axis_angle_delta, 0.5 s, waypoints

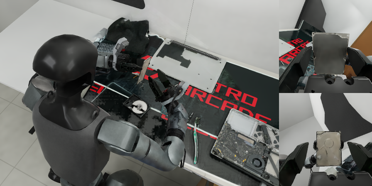R 296 -103 196, 33 75 57, 86 1 -51, 81. L 307 -50 206, 13 -97 19, -87 -2 50, 71. Camera -205 -305 864, 50 26 -82, 47 -88 0

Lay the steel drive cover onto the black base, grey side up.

right position: 0.0 -1.4 0.5; rotation: 0.68 0.19 -0.71 0.6; gripper: 8.2
left position: 0.0 0.1 0.3; rotation: -0.93 0.33 -0.18 0.7; gripper: 6.3
